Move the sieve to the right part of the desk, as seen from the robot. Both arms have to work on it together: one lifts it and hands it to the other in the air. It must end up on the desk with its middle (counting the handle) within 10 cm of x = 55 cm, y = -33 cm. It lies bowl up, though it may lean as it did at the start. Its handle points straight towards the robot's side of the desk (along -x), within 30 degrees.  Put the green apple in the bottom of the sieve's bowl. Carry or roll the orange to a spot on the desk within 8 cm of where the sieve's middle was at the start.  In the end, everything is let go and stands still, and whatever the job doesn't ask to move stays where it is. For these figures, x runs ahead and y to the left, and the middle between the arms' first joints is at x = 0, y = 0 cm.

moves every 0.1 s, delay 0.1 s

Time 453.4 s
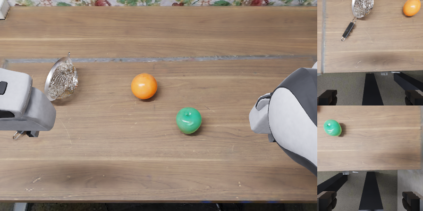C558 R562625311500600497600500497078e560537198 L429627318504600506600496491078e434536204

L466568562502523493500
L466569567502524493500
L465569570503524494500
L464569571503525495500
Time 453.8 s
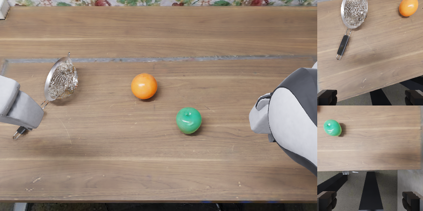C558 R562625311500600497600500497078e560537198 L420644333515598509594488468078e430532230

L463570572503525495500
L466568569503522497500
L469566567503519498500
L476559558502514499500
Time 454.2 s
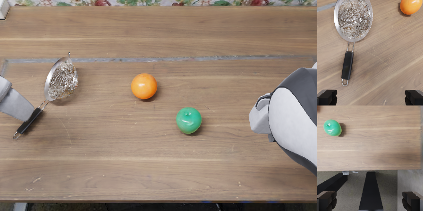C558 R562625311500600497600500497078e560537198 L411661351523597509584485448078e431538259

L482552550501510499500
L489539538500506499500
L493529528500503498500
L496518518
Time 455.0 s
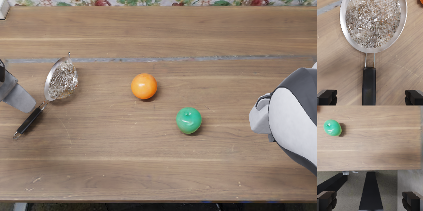C558 R562625311500600497600500497078e560537198 L406674364523597508580486441078e431549279

L500505502
L500505501
L500504501
L500503501
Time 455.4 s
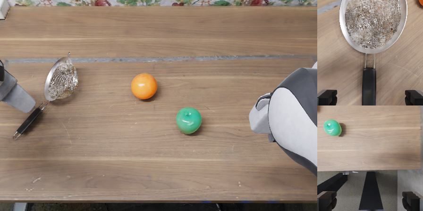C558 R562625311500600497600500497078e560537198 L406675365525597508579485441078e431549280

hold
hold
hold
hold
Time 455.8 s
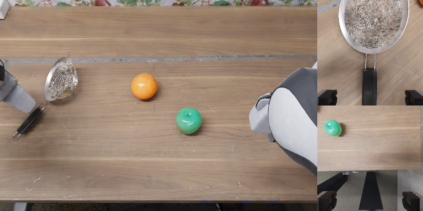C558 R562625311500600497600500497078e560537198 L406676365525597508579484441078e431550281

hold
L502509500500500501468
L504520501500499501468
L507533502500499501481
L507543504
L506544506501499502507
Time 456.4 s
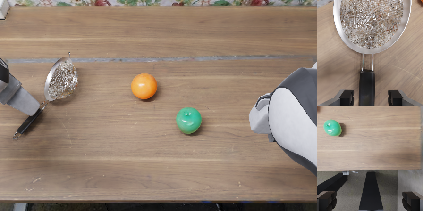C558 R562625311500600497600500497078e560537198 L409682364526596507579482442044e431552284

L504541507
L502531507501499503500
L500523507502500503500
L498514506502500503500
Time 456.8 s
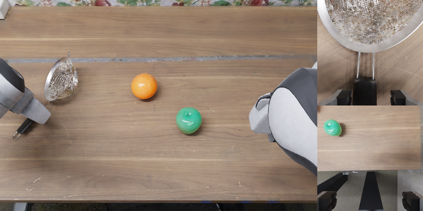C558 R562625311500600497600500497078e560537198 L411692365526596506579482442044e431558289

L497509506502500503500
L496504504502499503500
L496502504502499503500
L497502503502499502500
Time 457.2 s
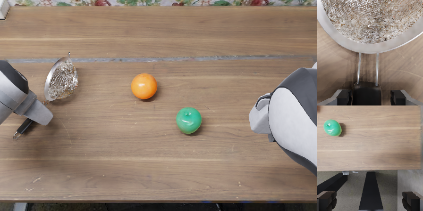C558 R562625311500600497600500497078e560537198 L411694366526596506579482442044e430560291

L497502503502499502500
L497502502502500503500
L497502502
L499501501
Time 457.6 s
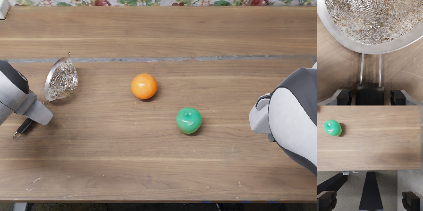C558 R562625311500600497600500497078e560537198 L411694366525597507580484442044e430560291

hold
hold
hold
hold
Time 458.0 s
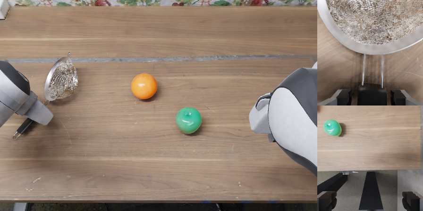C558 R562625311500600497600500497078e560537198 L411695367524597508580485442044e430560291

L500499498500500500494
L500499498500500500494
L500499498500500500489
L500499498500500500489
L500499498500500500489
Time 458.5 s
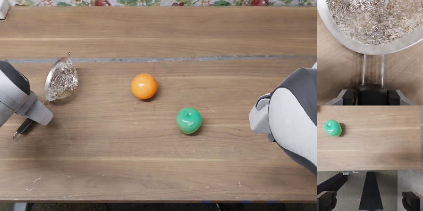C558 R562625311500600497600500497078e560537198 L411695367524597508580485442029e430560291

L500500498500500500489
L500499498500500500494
L500499498500500500494
L500499498500500500494
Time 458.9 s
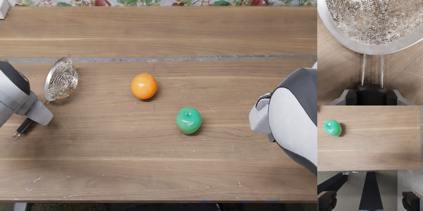C558 R562625311500600497600500497078e560537198 L411695367524597508580485442029e430560291

L500499498500500500504
L501499498
L501499498
L501499499
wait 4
R492501511500500500461 L503490500
R485502522500500501461 L505481500
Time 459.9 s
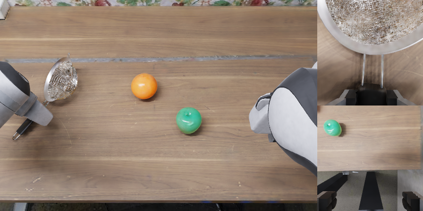C558 R562625311500600497600500497063e560537199 L411695366524597508580485442029e431559290

R472503540500500502476 L516468500
R462506554 L525458499499499500500
R455509564499500503509 L541451497
R452512571498500504500 L553448495498497499500
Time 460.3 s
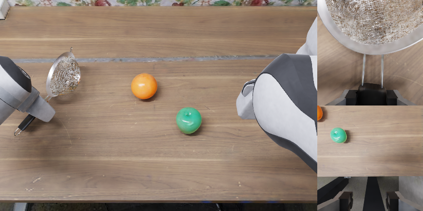C558 R554624322499600500600501498039e560534209 L416686367524597510580487441029e433555286

R452513574498500504500 L564452492498497499500
R452513575498501504500 L570457490497496499500
R452513576498501504500 L573466489497496500500
R451513575498501505500 L574473490497496500500
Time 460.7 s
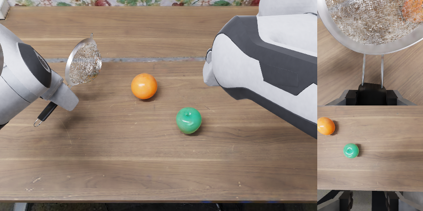C558 R541626341497600501600503500039e559532230 L438674366525596510580485442029e440547277

R451512575498501505500 L575479492498496500500
R451512575498501505500 L575483494499495501500
R451512576498501504500 L574485495499495501500
R450512576498501504500 L574486496499495502500
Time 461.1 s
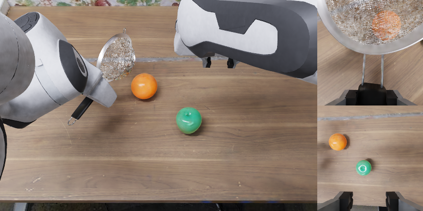C558 R528627361494600501600506500039e556534250 L462668363525596509581484444029e446544271

R454512570498501504500 L567487498499496502500
R458512564498501503500 L559488500500496501500
R468510550497501502500 L543490503500496501500
R476508538497501502500 L529492506500496501500
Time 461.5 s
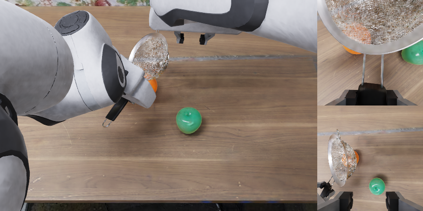C558 R516630378490599502599510500039e553541266 L483665360525596509582484445029e451543269

R486506525 L514494508500496501500
R492504515 L505496509500497501500
R496503508 L501497509
R497502504 L500498509
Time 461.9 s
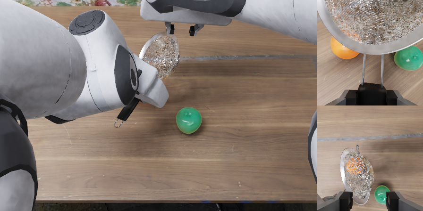C558 R513631384489599501599511500039e551544273 L486665360525596509583484446029e452543268

R498502502 L500498509
R498503502 L501498509
R498503501 L500498508
R499502501 L500500506
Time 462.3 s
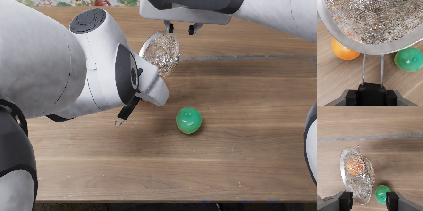C558 R512631384489599500599511499039e551545274 L486664361524597510584485447029e452543268

L499502504
L499503502
L500503501
L500503500
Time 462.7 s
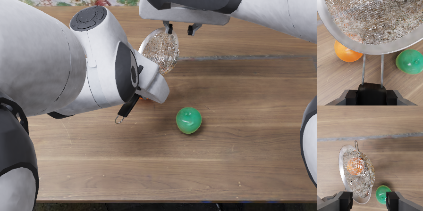C558 R512631385489599500599511499039e551546275 L486664362523597510584485448029e453543268

hold
hold
hold
L501498499
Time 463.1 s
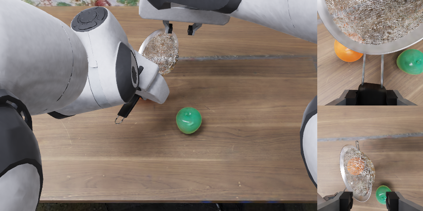C558 R512631385489599500599511499039e551546275 L486664363523597510584485448029e453544269

L501498499
hold
hold
hold
hold
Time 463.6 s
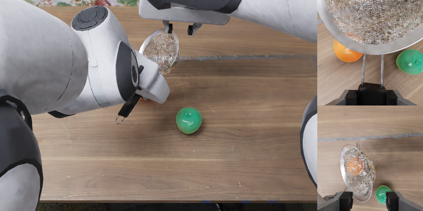C558 R512631385489599500599511499039e551546275 L486664362523597510584485448029e453544269

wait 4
R501509499
R500519499
R500530499
R498539501501499501500
R497540503
R496536504
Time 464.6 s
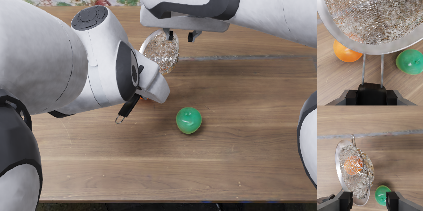C558 R513639384489599498599511499039e551547276 L486664363524597510584485448029e453544269

R496526504
R497517504
R497510504
R498507504
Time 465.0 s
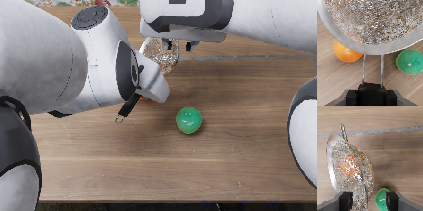C558 R512644384489599498599511499039e550548279 L486664363524597510584485448029e453544269

R498506504
R498506504
R498505503
R498504502
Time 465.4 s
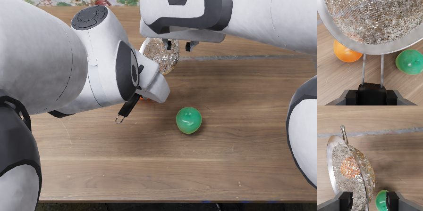C558 R512645384488599499599512499039e550549279 L486664363524597510584485448029e453544269

R499502501
hold
hold
hold
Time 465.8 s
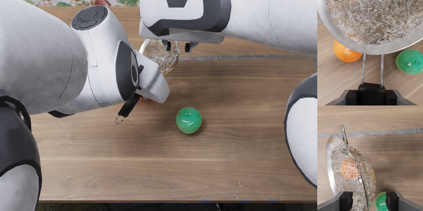C558 R512646385488599500599512500039e550549279 L486664362524597509584485448029e453544269

hold
R500499500500500500461
R500499500500500500461
R500499500500500500478
R500499500500500500494
